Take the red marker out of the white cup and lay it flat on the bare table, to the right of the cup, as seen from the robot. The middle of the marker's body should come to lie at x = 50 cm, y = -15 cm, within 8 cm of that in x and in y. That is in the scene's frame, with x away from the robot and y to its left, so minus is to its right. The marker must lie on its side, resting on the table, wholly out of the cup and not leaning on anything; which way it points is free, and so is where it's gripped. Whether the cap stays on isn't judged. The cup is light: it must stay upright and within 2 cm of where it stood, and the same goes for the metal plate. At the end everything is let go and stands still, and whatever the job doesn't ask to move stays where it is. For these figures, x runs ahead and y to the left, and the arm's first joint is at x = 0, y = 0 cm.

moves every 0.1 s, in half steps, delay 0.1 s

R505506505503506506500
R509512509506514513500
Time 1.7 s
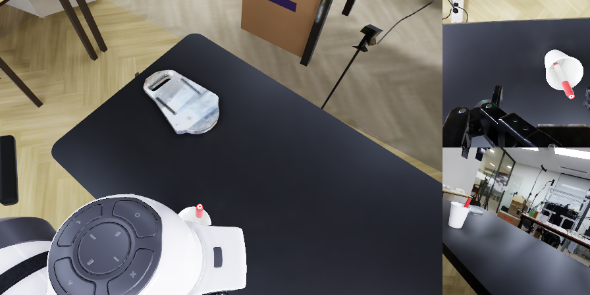C564 R486637261506600506428500569089e410539165

R519526519511528529500
R529536530514542540500
R543544542514552552500
R550550551513558559500
R555554556508560564500
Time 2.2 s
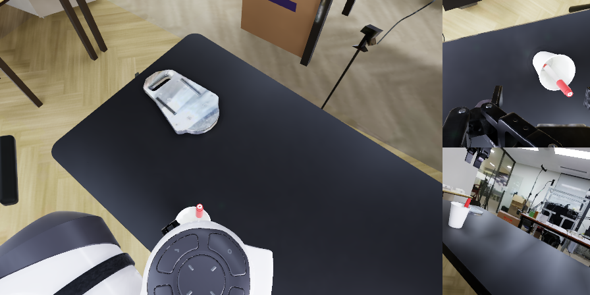C564 R487642263487598514444481581089e418537172

R555556556502558566500
R551554555497556569500
R547552557493554572500
R546552558489550575500
R546552560488548577500
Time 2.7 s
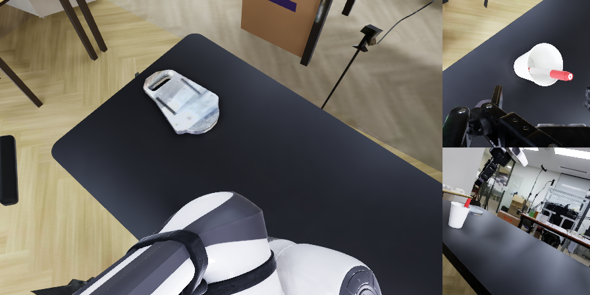C564 R494653271457586528488464593089e439536191

R544552560484544577500
R544554560480542578500
R540554563476538579500
R536554563474534581500
R526552563472530581500
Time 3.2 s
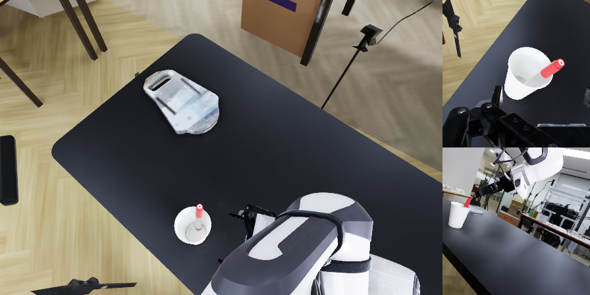C564 R499663279430562536529478593089e462547211

R518550564472526579500
R507540558475518571500
R498528551477514562500
R494512541485508545500
R493500533489506530500
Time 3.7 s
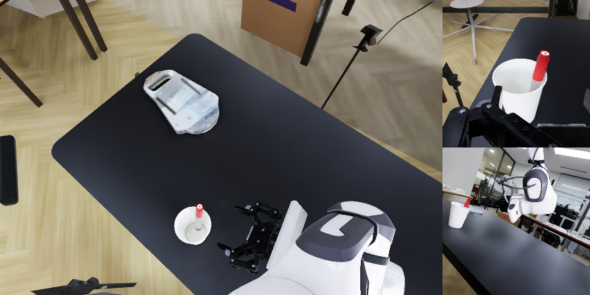C564 R498674287415534540545509589089e480565223

R498486525493504517500
R503478518496502511500
R506474513499502508500
R507476509499502506500
R507480507499502506500
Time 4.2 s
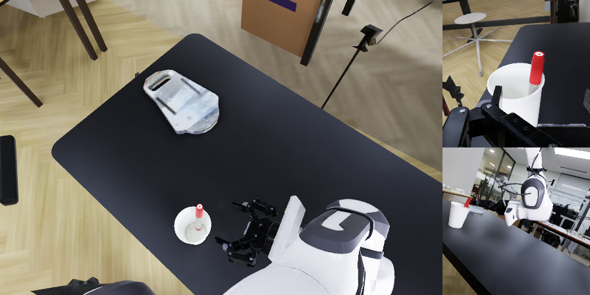C564 R497676290413529539544515588089e483570225

R505480507499504506500
R505480507499504506500
R505480507499504506500
R505480507499504506500
R505480507499504506500
R505482505499502506500
R505486503
R502492502
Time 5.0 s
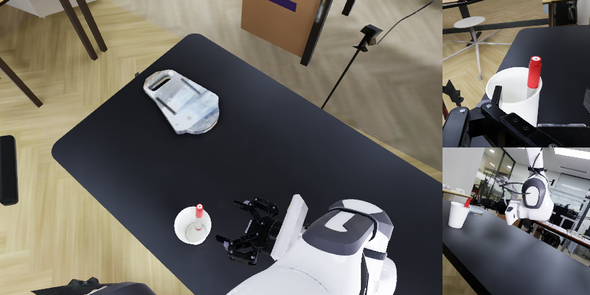C564 R498674291413527540545516588089e484570225

hold
hold
hold
R483502509
R468506513
R445514523
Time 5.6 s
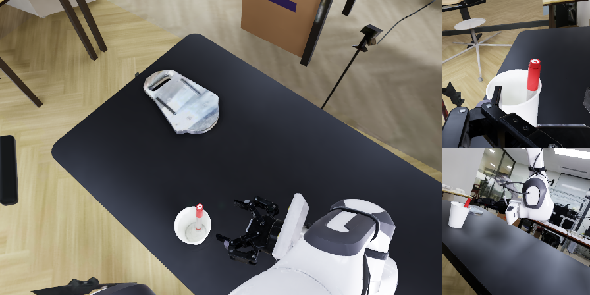C564 R497673291412526540545516588089e484570225

R425522528497500496500
R423528528497502494500
R427528526497502492500
R444520515499502492500
R459514507498502490500
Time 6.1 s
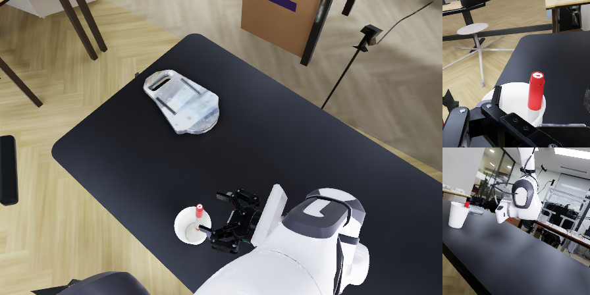C564 R486676297411524539543518588089e482570228

R478508499500504490460
R487504496500504490460
R491504495500504490460
R493504495500504490460
R493506495501504492460
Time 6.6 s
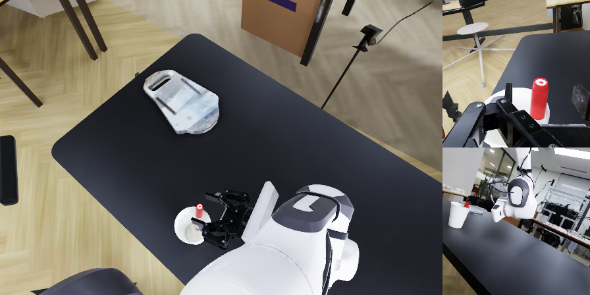C564 R483677298411524538543519588068e480569228

R493506493501502492460
R493506493501502492460
R493506493501502492460
R493506493501502492469
R493506493501502492478
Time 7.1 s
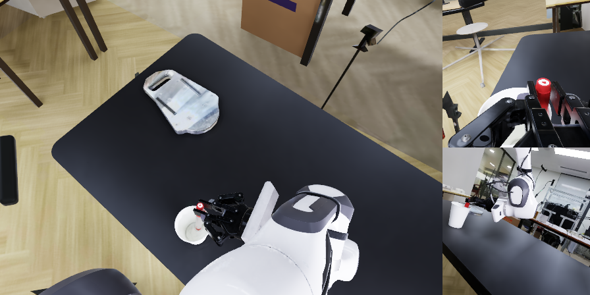C564 R483676298411524539544519588021e480569228

R493506493501502492482
R493506495501502492482
R493506495501502492481
R495506497
R496506499
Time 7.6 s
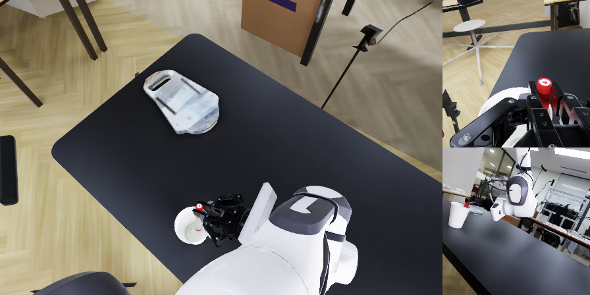C564 R483676297412527540545518587019e479567227

R498506498
R498506500
R500506500
R500506500
R500506500
R500506500
R500506500
R500506500
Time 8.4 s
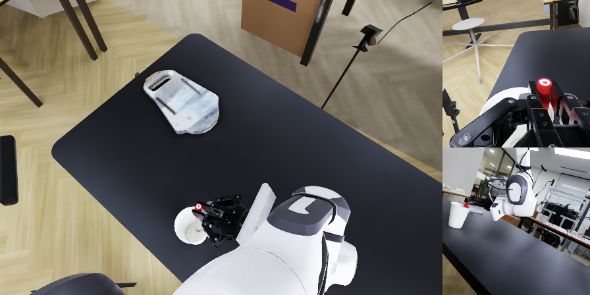C564 R482676297413527540545517587019e478566227

R500506500
R500506500
R500506502
R500506502
R502506502
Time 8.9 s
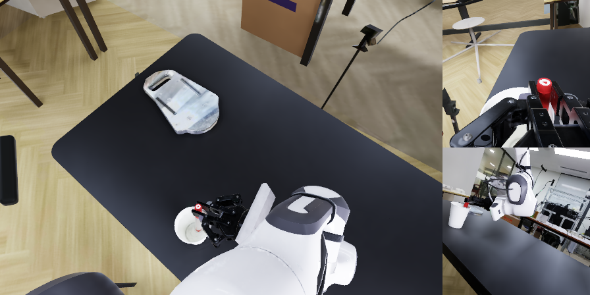C564 R482676297413528540545517588019e478566227

R502506500
R502506500
R499498496
R496492490500502500490
R493470483502504500490
R488448476
R486410474508506499490
R486378476511506494490
R486348478515506490490
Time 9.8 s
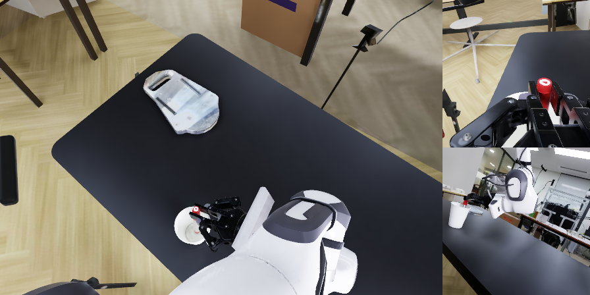C564 R481672295414528542547514587019e475561224

R484330478518506487490
R482348478517504489490
R482376478513504492490
R485420482508502497490
R490458485
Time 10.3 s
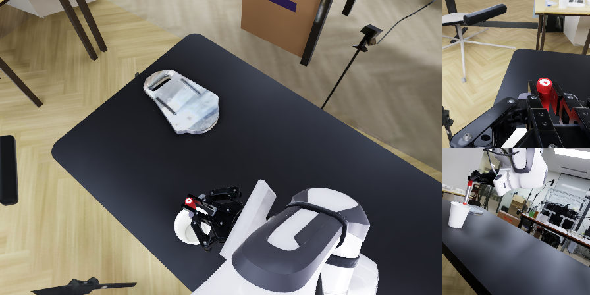C564 R480648293418531547550500587019e463547212

R494482491
R499492494
R501494496
R504492497
R504490497
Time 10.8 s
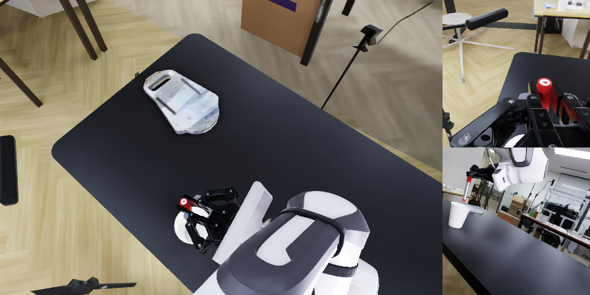C564 R478646292418531548550499586019e460544210

R504490497
R504490497
R504490497
R504490497
R504490497
R502490500
R500490500
R498490500
R498492500
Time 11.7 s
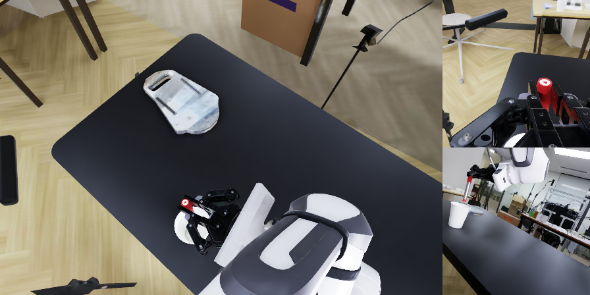C564 R479645291418531549551499586019e460544209

R500494502
hold
hold
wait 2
R519500491493500497490
R536502484489500492490
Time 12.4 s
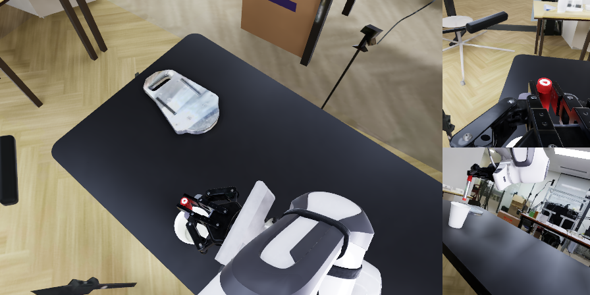C564 R479644292418530548551500586019e460544209

R572512468473500482490
R602522454461500472490
R620538451449504459490
R626550452442506452490
R617562457437508447490
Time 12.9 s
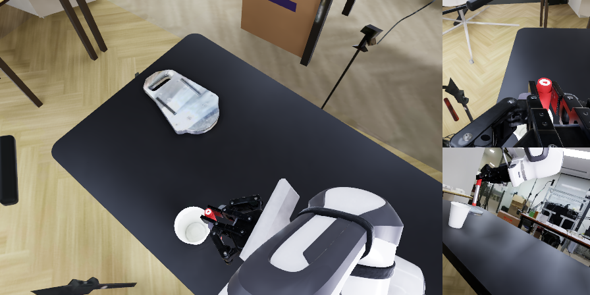C564 R493647285423549541552511585019e460544208

R608570463436510443490
R596578469438512441490
R588582470440514441490
R580588471442516438490
R576592470444518438490
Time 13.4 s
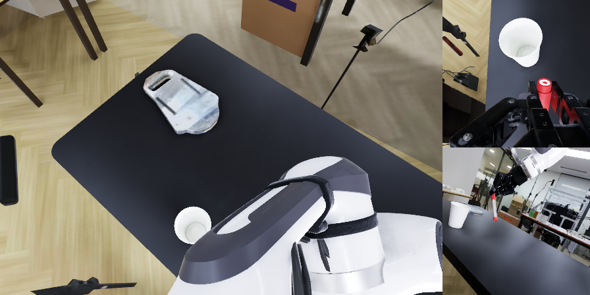C564 R511657278445581521563523574019e458544209

R566604469448518437490
R562612470452518437490
R556622473456518436490
R553630475460516437490
R544632481467512442490
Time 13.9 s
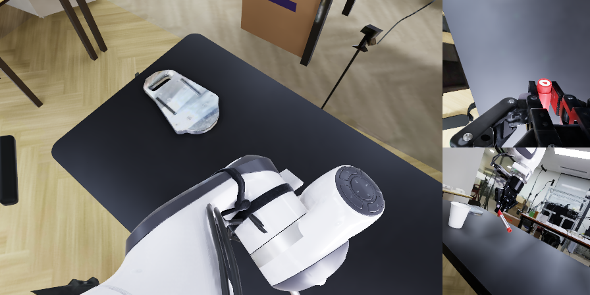C564 R525676272485599492583517554019e456545215

R538632486472510448490
R529626489480506461490
R525618494485502472490
R522602497493498483490
R522586497496494488490
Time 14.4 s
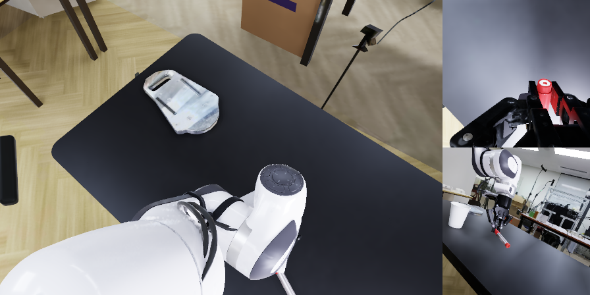C564 R530698269509597476590503544019e458553228

R520564501497492492490
R519546505499492494490
R516528510499492494490
R514518510499492496490
R511512508499492496490
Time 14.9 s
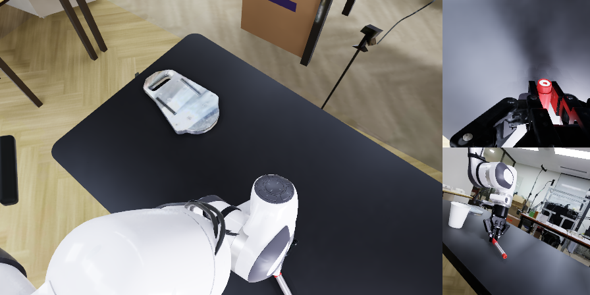C564 R531707268511596475590501543019e460559234

R509508507499492496490
R509508507499492496490
R507510505499492496490
R507510505499492496490
R507510505499492496490
R507510505499492496490
R507510505499492496490
R507508503500492498490
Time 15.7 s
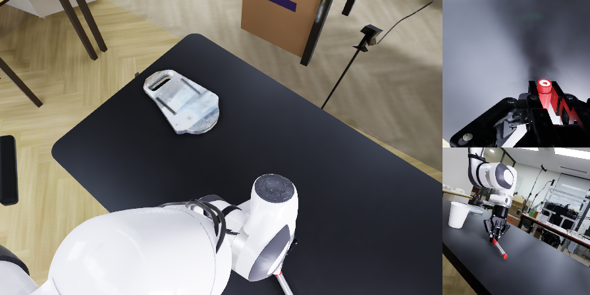C564 R531708268511596475590501543019e460559235

R506506501500492498490
R504502501
R504500499
R504498499
hold
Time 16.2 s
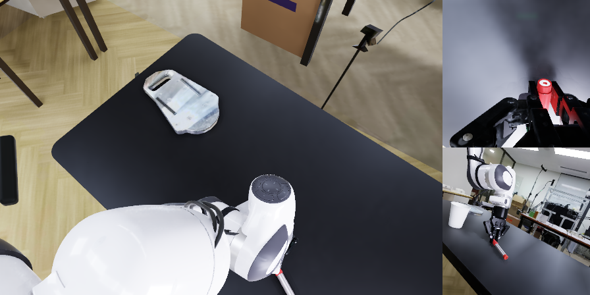C564 R532709269513596475589500545019e460560236

hold
R502498500500496500522
R502498500500496500522
R502498500500496500522
R502500500500496500513
hold
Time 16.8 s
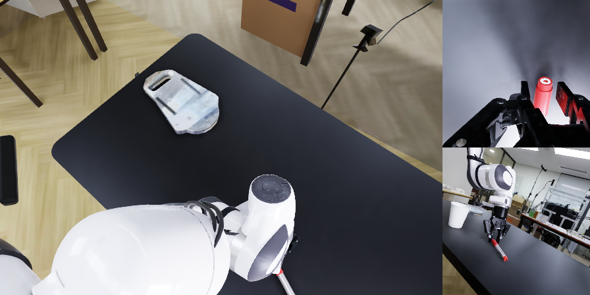C564 R532709269513596475589499545038e460560236

hold
hold
hold
hold
hold
hold
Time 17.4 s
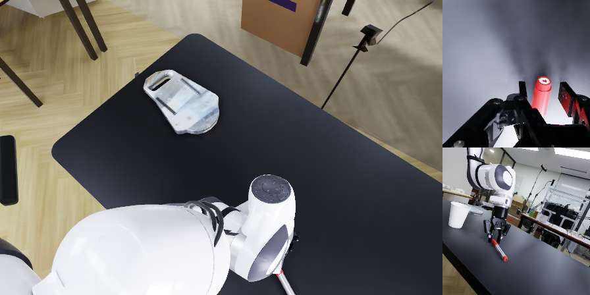C564 R532709269514596475589499546041e460560236

hold
R498486498500500502505
R498474500500500502505
R496442501500502500521
R494408503500502502517
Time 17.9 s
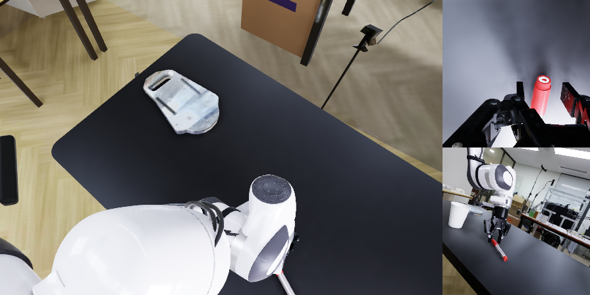C564 R533708269514596475588499547047e460559235

R487376506498502502533
R480354503499502504525
R478368501499502504524
R477392496499502504515
R476432490497502505506
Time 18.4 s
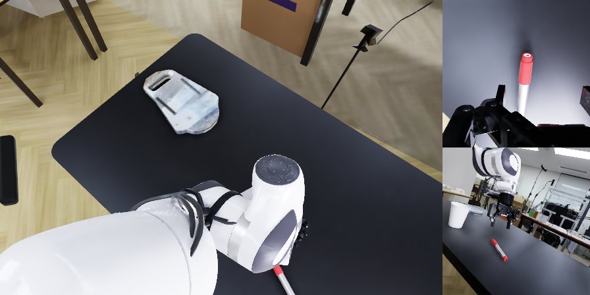C564 R534690272516596477588497547086e455552229

R477464483497502505500
R479484483497502505500
R481492483497502505500
R483490484497502505500
R484490486
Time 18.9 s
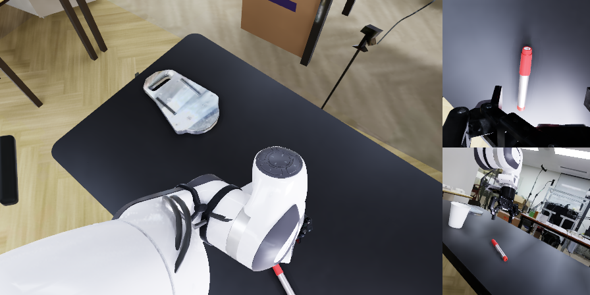C564 R533685272515596477588498547089e453549225

R486488486
R486488486
R486488486
R486488486
R486488488
R486488490
R489488492
R491490493
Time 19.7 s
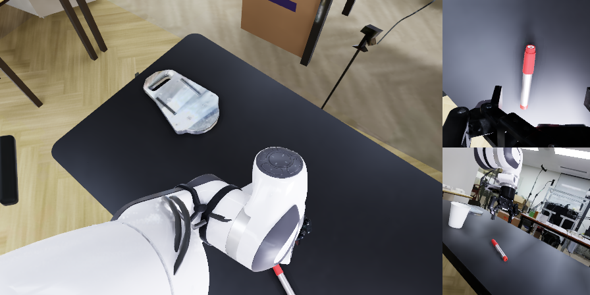C564 R533685271514596476588499547089e453549225

R491492495
R491492495
R491494495
R491492495
R493492495
R493492495
R493492495
R493492495
R493492495
R493494497
R496496499
R496498501
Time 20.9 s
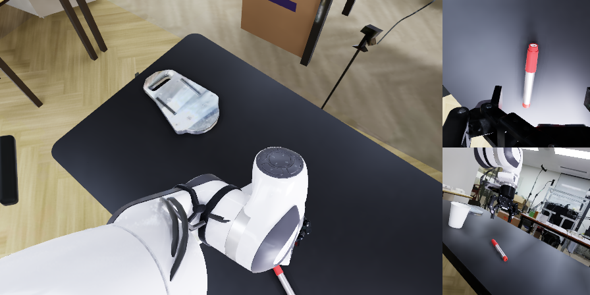C564 R532684271513596475588500547089e453548224

hold
hold
hold
hold
hold
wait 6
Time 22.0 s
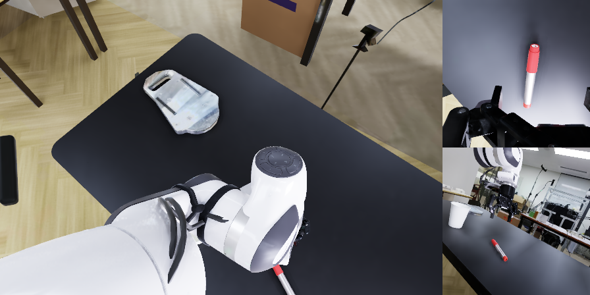C564 R531684271513596475588500547089e453548223

hold
hold
hold
hold
hold
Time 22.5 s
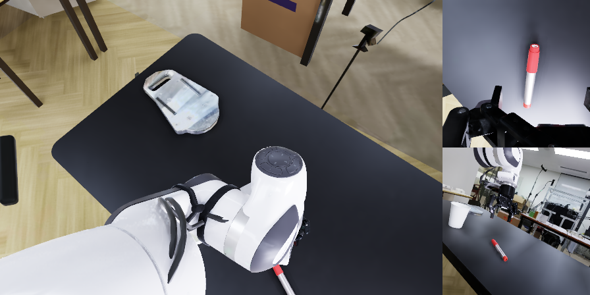C564 R531684271513596475588500547089e453548223

done
